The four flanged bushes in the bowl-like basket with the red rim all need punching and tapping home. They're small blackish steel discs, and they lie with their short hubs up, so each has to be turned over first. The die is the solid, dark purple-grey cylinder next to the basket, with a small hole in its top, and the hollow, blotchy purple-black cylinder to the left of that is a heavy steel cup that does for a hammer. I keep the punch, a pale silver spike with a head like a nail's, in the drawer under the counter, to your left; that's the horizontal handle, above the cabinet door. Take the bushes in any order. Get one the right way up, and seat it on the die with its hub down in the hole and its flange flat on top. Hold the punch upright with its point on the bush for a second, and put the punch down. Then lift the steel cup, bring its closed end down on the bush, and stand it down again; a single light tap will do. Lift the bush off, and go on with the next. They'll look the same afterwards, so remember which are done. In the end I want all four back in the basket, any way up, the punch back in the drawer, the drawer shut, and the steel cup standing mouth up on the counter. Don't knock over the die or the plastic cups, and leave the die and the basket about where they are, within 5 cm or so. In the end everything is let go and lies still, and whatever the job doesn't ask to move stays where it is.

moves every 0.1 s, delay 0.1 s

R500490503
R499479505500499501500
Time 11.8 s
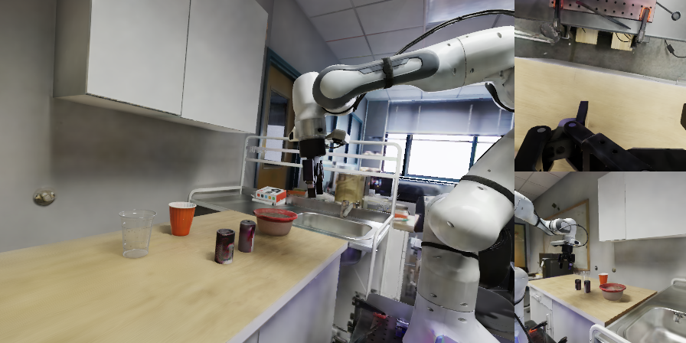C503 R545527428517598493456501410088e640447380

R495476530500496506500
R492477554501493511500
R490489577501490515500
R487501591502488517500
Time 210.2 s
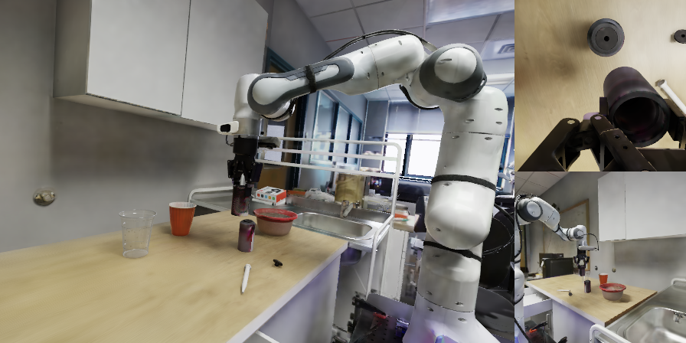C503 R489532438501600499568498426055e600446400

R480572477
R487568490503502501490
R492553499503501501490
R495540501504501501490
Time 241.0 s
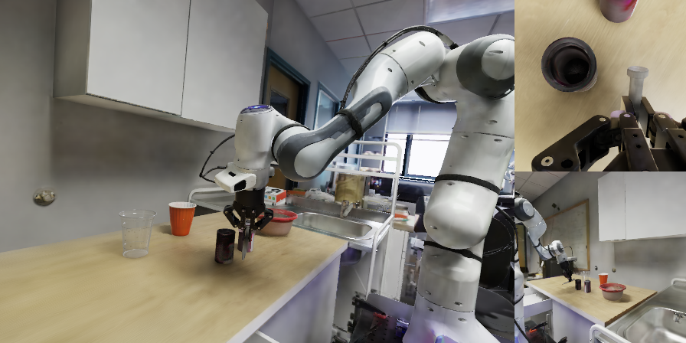C503 R497554420501591541600500496012e605444388

R500443545540503498490
R499445545539503498490
R497448543539503498490
R495453542538502498490
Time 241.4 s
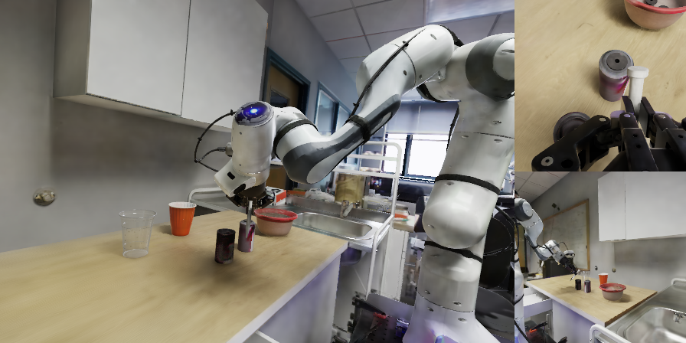C503 R498538434503566575600500496012e605445386

R494457542538502498490
R494463540536503499490
R494468538534503499490
R494481531529503499490
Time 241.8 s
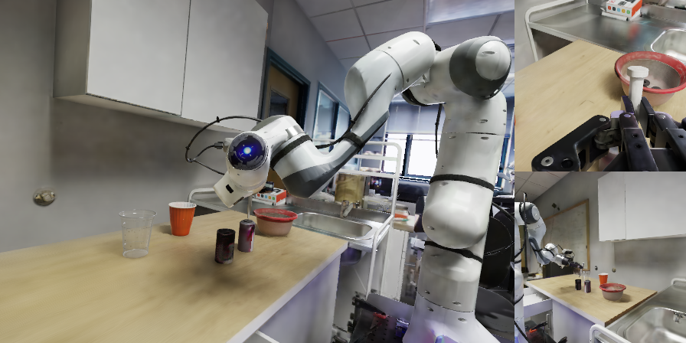C503 R497526447504529595600499497012e598446392

R495492525524503499490
R496505514516503500490
R498513506509503500490
R499514502504503500490
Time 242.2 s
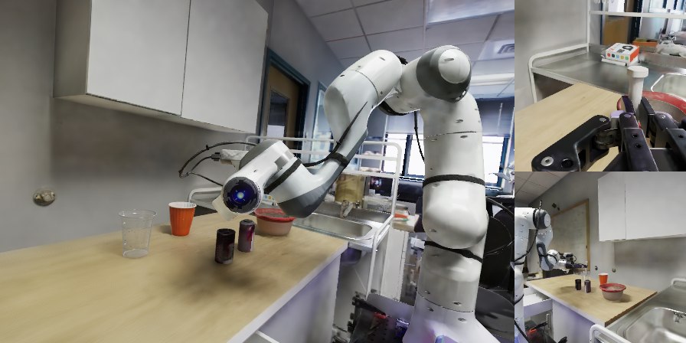C503 R496525454504507600600499496012e588449401

R500510501503503500490
R501502501503503500490
R501496502503503500490
R501492502503503500490
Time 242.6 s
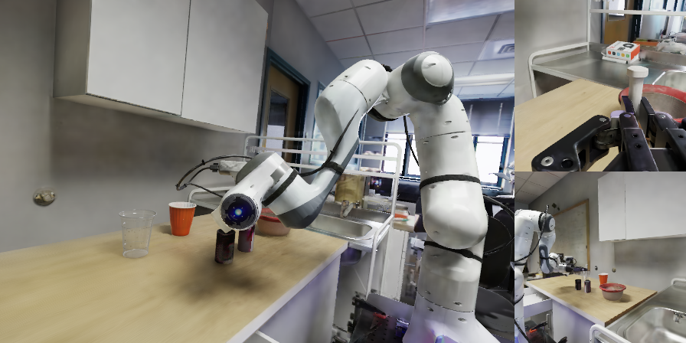C503 R495531454503506600600499497012e584452404

R501491502503503500490
R502491502503503500490
R502491502503503500490
R501493501502502500490
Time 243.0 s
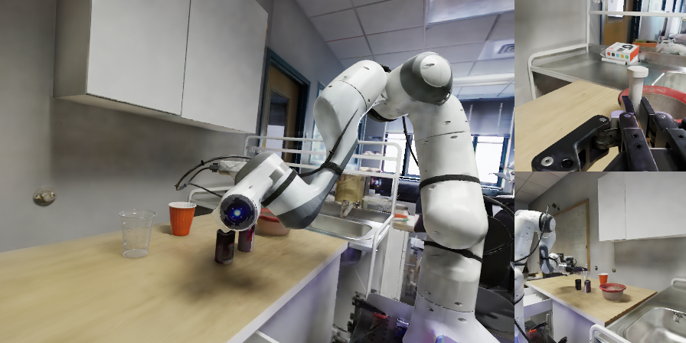C503 R495530454504505600600500496012e583452404

R501496501
R501498500
hold
hold
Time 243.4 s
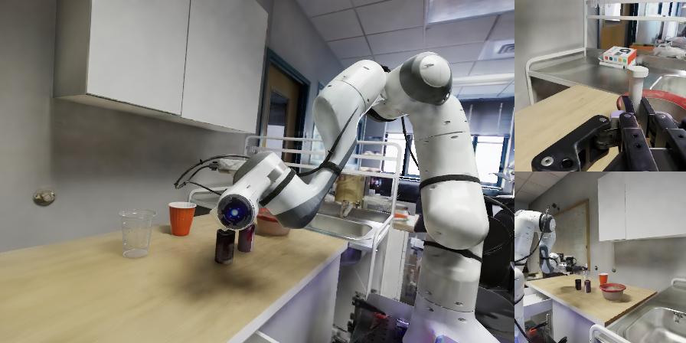C503 R495529455506504600600500494012e583452404

hold
R500503500
R500506500
R500508500
R500510500
R499510500
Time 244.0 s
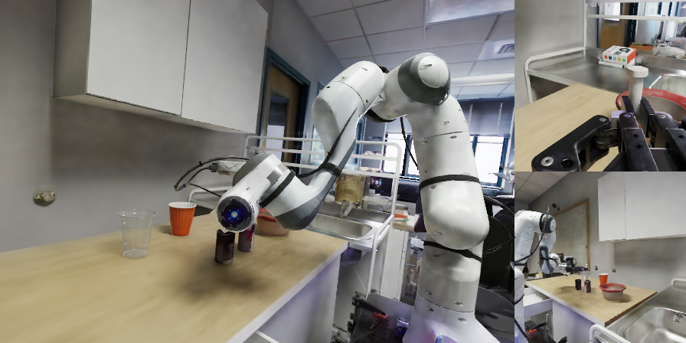C503 R496530455506504600600499494012e582452405

R499510500
R498508500
R498508500
R498508500
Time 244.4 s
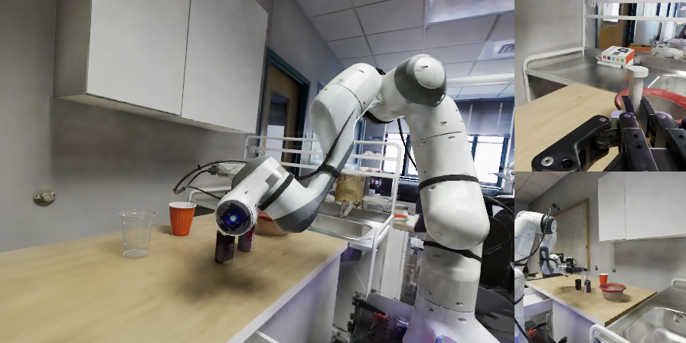C503 R496531454507503600600499494012e581453405

R499508500
R499508500
R498508500
R499508500
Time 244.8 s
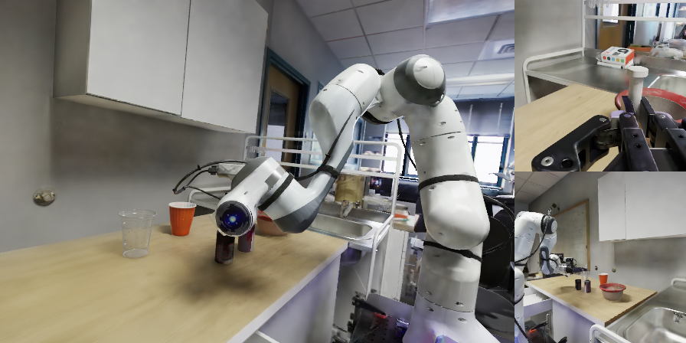C503 R496531454507503600600499493012e581453406

R499508500
R499508500
R499508500
R500508500
R500508500
R500508500
R500508500
R500498500
R500489500
R500477498
R500465496497500500490
R505467473490500502490
